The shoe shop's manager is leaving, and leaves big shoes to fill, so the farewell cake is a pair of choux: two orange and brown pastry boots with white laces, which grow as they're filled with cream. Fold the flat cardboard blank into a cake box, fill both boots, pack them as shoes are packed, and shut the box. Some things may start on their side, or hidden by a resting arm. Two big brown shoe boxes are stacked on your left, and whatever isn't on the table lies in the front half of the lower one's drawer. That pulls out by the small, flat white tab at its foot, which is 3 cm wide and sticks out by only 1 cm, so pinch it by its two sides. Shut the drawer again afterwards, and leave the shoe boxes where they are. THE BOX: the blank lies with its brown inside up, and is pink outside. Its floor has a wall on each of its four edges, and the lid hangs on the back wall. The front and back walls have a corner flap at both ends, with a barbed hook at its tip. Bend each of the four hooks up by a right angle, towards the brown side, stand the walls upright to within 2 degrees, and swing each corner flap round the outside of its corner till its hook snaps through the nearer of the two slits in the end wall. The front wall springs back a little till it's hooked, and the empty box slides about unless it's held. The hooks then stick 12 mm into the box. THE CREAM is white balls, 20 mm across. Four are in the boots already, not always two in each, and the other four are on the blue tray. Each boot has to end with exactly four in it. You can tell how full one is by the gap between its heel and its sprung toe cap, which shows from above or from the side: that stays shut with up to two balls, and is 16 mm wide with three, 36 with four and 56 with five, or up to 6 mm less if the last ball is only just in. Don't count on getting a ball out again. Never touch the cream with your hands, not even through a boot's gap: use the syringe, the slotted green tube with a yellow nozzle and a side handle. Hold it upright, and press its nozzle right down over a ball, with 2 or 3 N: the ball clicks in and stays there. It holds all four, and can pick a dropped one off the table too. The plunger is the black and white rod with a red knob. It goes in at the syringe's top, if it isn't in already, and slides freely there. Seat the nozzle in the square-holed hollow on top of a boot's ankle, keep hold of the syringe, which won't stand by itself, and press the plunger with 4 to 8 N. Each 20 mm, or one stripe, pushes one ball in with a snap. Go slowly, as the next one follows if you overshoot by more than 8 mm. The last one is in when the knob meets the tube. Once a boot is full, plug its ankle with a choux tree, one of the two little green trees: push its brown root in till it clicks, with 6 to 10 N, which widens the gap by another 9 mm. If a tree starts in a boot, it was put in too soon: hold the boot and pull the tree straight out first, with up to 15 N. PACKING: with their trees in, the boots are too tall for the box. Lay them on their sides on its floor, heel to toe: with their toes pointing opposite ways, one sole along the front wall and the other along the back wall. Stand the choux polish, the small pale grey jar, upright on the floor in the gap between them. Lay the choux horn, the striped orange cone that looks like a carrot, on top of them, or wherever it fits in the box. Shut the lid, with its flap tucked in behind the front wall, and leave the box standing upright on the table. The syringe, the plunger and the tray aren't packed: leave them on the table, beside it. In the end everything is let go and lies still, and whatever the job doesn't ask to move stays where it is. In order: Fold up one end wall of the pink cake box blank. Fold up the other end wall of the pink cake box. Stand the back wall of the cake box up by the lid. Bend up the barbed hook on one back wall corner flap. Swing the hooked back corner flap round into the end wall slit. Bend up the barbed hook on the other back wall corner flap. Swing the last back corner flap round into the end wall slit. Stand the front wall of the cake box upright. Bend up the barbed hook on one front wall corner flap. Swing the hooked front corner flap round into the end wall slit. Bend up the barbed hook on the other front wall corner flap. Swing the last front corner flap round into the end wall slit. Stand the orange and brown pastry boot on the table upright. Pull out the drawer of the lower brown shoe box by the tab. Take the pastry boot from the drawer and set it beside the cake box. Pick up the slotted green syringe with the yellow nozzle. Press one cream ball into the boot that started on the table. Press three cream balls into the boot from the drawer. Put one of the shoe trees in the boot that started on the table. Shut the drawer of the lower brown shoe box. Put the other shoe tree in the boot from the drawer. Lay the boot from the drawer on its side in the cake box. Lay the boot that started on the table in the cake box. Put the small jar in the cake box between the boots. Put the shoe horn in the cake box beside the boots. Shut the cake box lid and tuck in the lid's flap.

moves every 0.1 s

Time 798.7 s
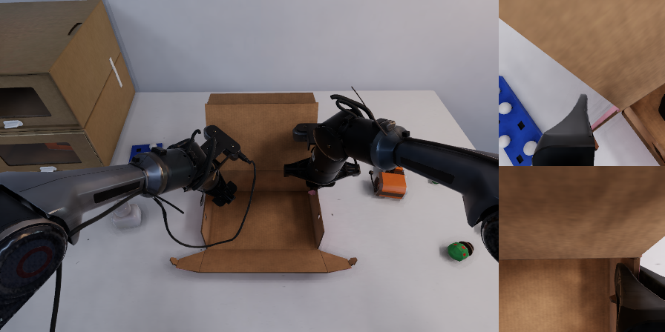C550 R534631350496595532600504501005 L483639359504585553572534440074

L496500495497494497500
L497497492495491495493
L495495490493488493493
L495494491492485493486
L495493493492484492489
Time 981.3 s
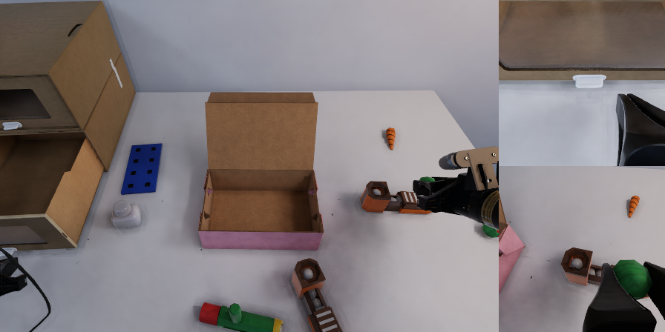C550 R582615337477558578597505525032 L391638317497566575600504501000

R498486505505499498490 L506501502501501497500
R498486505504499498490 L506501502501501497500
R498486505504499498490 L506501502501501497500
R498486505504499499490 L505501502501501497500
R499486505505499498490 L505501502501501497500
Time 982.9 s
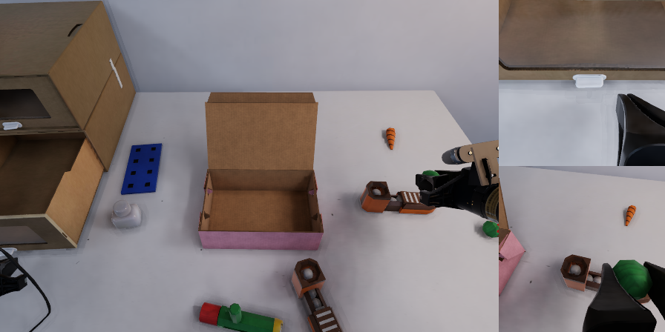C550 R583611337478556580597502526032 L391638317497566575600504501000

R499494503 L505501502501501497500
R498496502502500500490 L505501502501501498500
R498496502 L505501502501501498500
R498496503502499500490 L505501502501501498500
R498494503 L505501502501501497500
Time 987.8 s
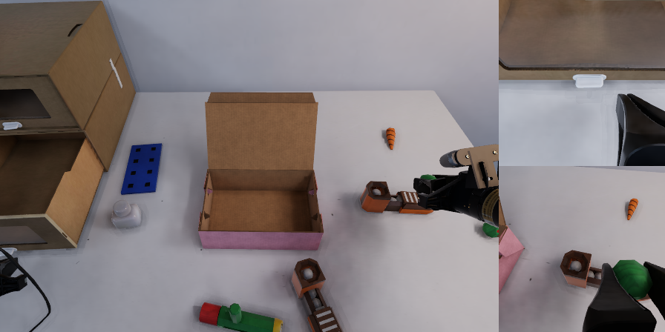C550 R583614337477557579597504525032 L391638317497566575600504501000

R498489503503499499490 L505501502501501497500
R498490503503499499490 L505501502501501497500
R498490503503499499490 L505501502
R498490503503499499490 L505501502
R498490503503499499490 L505501502
R498490503503499499490 L504501501
R498490503503499499490 L503501501
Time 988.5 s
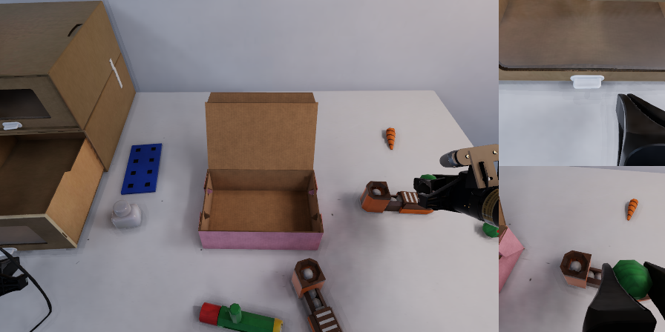C550 R583614337478557579597504525032 L391638317498565576600502501000

R498490503503499499490 L502501500
R498490503503499499490
R498490503503499499490
R498491502503499499490
R498493502
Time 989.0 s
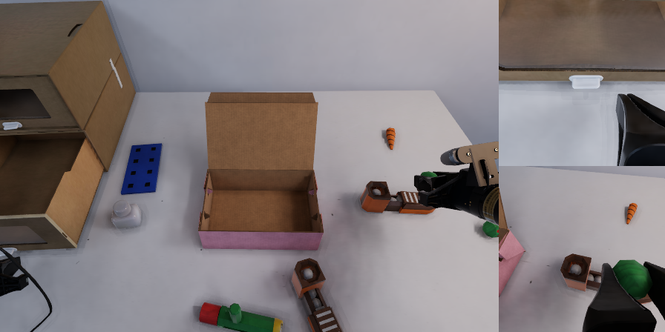C550 R582613338477556580597503525032 L392638317499565576600502500000

R499496501
R499497501
R500498500
R500498500
R491498505
R483497510
R478501514
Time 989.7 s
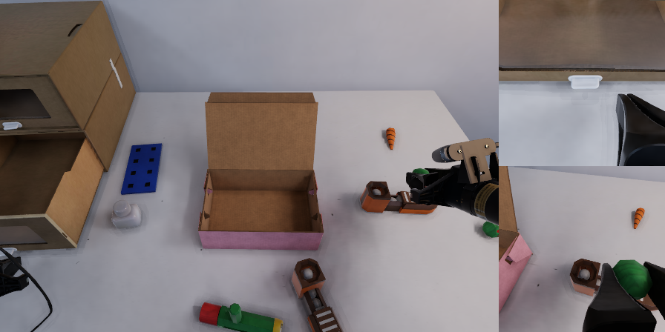C550 R577611339475555580596503528032 L392638317499565576600501500000

R479507516
R480513516
R480515516
R481515515
R483515514500501499490
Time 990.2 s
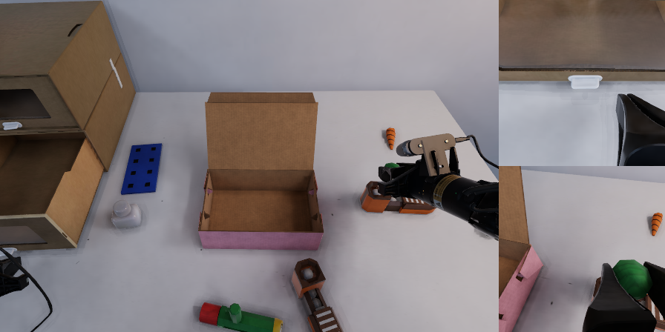C550 R568615346476554580596503527032 L392638317499565576600501500000

R491516509
R497517505
R500515503
R500514501
R500514499
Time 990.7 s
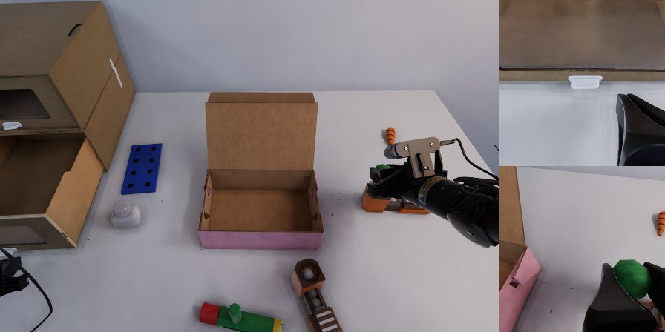C550 R566619348477554581597502526032 L392638317499565576600501500000

R500513498
R501520495496500499490
R502527491492501498490
R503536484488501497490
R505542477485501497490
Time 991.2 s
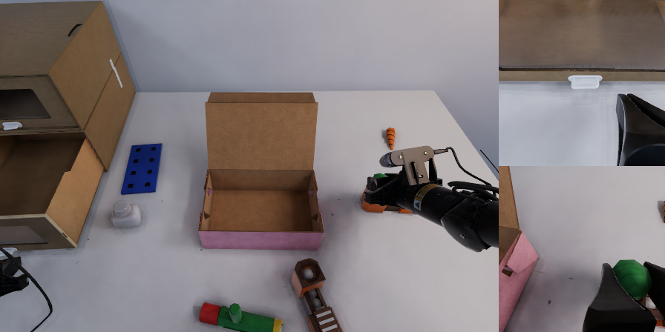C550 R566625346478558578597502526032 L392638317499565576600501500000

R505534481488501497490
R506539475486501496490
R508549467482501495490
R508547481483501495490
R508544497485501496490
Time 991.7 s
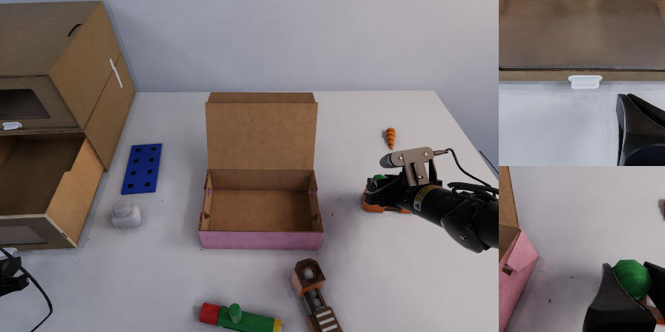C550 R566625347478558578597503526032 L392638317499565576600501500000

R506530494490501497490
R505518487494501498490
R505514486496501498490
R503507491499500499490
R502507495501500499490
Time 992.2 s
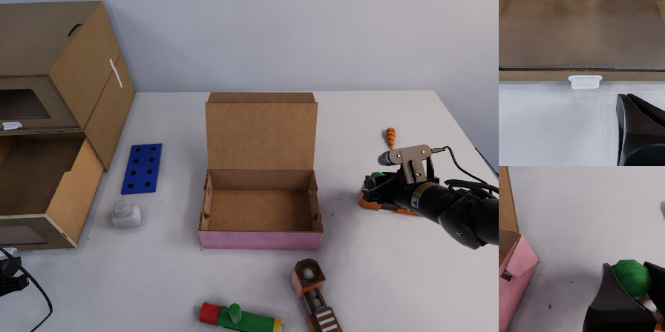C550 R566625348477557579596503526032 L392638317499565576600501500000

R502507498502500500490
R501506499503500500490
R501506499
R501507498
R501508498
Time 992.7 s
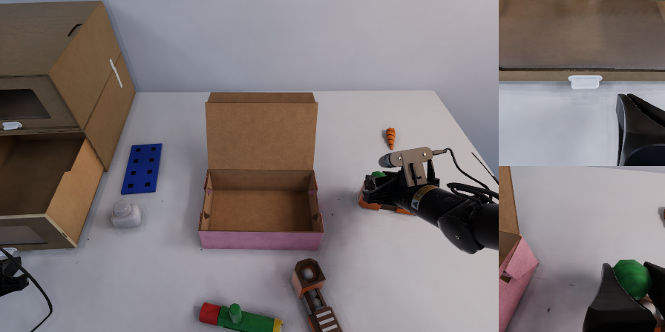C550 R566625348477554581596502526032 L392638317499565576600501500000

R501508498
R501508497
R501508497
R501508497
R501508497
R501508497
R501508497
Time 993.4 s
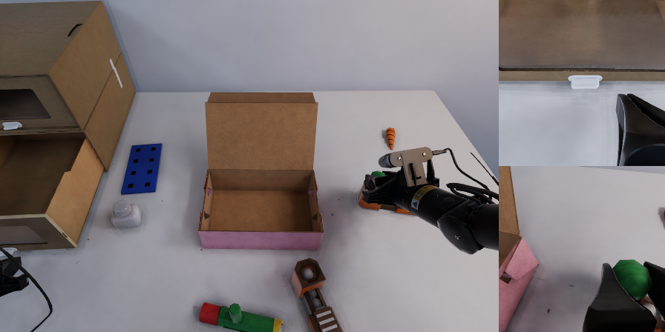C550 R566625348477554581596502527032 L392638317499565576600501500000

R501507497
R501507497
R501506497
R501506497
R501506497
R501506497
R501506497
R501506497
R501506497
R501506497
R501506497
R501505498
R501505498
R501505498
R501505498
R501505498
R501505498
R501505498
R501505498
R501505498
R501497498
R501490497
R501484497
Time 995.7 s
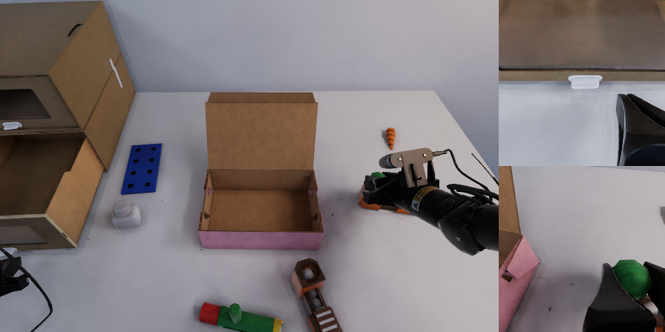C550 R566625347476555580596503526032 L392638317499565576600501500000

R501476499
R501478502
R500479505503500500490
R500480506505500500490
R500480507505500501490
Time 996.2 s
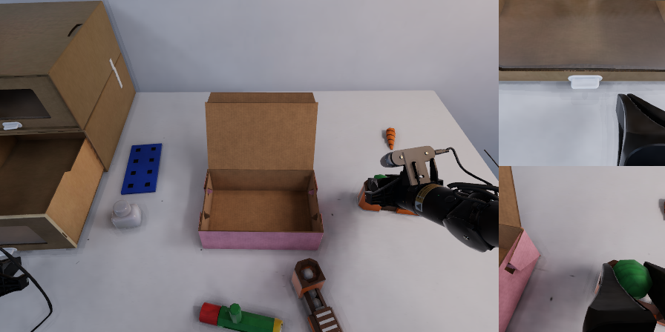C550 R566624346478559577597503526032 L392638317499565576600501500000

R499480507505500501490
R499480507506500501490
R499480507506500501490
R499480507506500501490
R499481507506500501490
R499480507506500501490
R499480507506500501490
R499481507506500501490
R499481507506500501490
